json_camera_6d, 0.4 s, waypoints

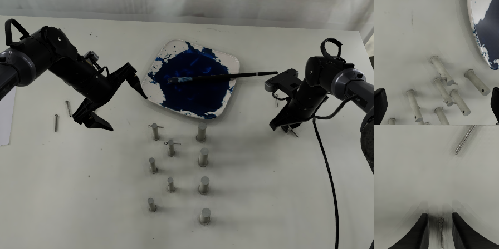R 268 0 808, -2 48 88, 86 -44 26, 22. L -141 -34 701, 47 45 76, 73 -68 -6, 99. Camera 716, 2 -49 -87
{"right": {"position": [0.268, 0.000, 0.808], "rotation": [-0.506, -0.761, 0.406, 0.863, -0.435, 0.258], "gripper": 0.022}, "left": {"position": [-0.141, -0.034, 0.701], "rotation": [-0.486, -0.586, 0.648, 0.735, -0.676, -0.061], "gripper": 0.099}}

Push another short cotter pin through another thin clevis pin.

{"right": {"position": [0.268, 0.004, 0.814], "rotation": [-0.516, -0.755, 0.404, 0.856, -0.444, 0.264], "gripper": 0.023}, "left": {"position": [-0.141, -0.034, 0.701], "rotation": [-0.486, -0.586, 0.648, 0.735, -0.676, -0.061], "gripper": 0.100}}
